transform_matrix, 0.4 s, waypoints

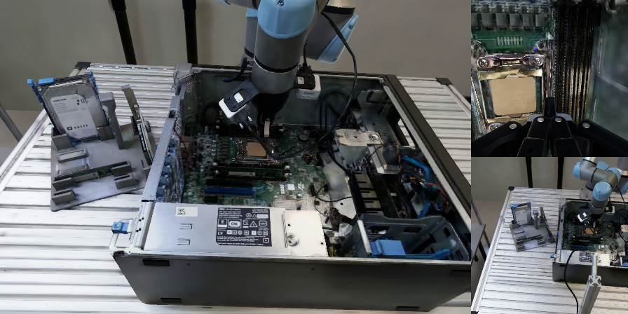R 278 -24 45, -21 1 -98, -98 3 21, 0. Camera 763 -112 477, -69 5 -72, 2 100 5
matrix: -0.035 -0.977 -0.210 0.278 -0.999 0.034 0.012 -0.024 -0.004 0.210 -0.978 0.045; gripper: 0.000

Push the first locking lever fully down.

matrix: -0.036 -0.977 -0.210 0.278 -0.999 0.034 0.012 -0.023 -0.004 0.210 -0.978 0.042
